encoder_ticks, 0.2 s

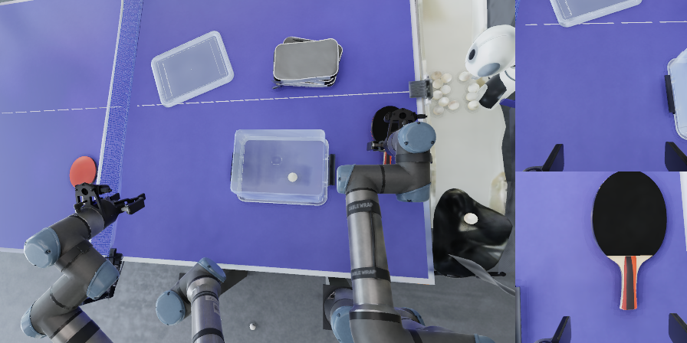R joints -89 -99 -103 -58 88 3, 576 -439 941, 18 -2 -98, -5 -100 2, 88. L joints -45 -54 -111 -85 71 42, 377 370 1157, 47 0 -88, -1 -100 0, 88. Camera 306 -200 1943, 18 21 -96, 4 -98 -20
1033,924,876,1386,3054,2079,88,1539,1433,785,1086,2854,2522,88

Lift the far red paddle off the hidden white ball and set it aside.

982,794,906,1441,3073,2041,88,1539,1433,785,1086,2854,2522,88
